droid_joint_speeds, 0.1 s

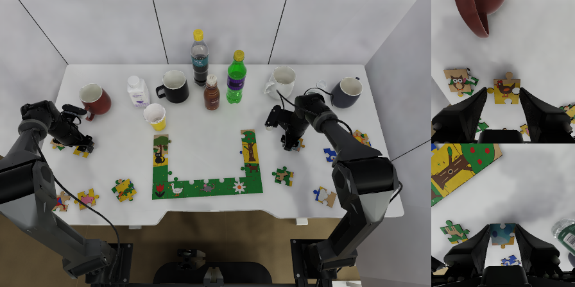R joints 7 110 -75 -2 59 -55, 364 -263 37, 0 -1 -100, 90 -44 1, 48. L joints 20 109 -76 0 60 39, 346 431 36, 0 0 -100, -33 -95 0, 63. Camera 0 -8 850, 39 -1 -92, -1 -100 0

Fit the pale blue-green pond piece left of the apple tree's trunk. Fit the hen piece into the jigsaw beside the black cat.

[0.33, 0.04, -0.09, 0.02, 0.07, 1.00, 0.58, 0.00, 0.00, 0.00, 0.00, 0.00, 0.00, 0.43]
